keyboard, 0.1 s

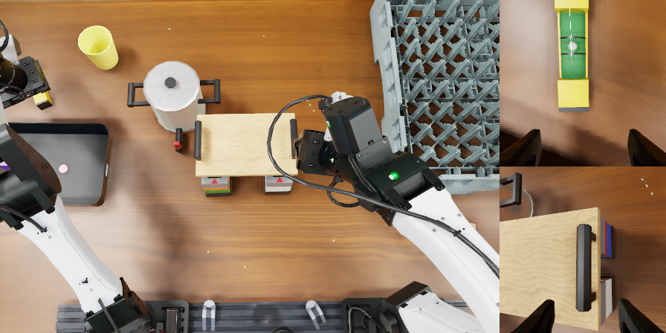R 100 707 264, -34 80 50, 92 38 2, 44. L -475 814 432, -7 97 25, 91 -4 42, 57. Camera 898, -1 95 30, 100 1 0

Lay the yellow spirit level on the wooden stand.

-
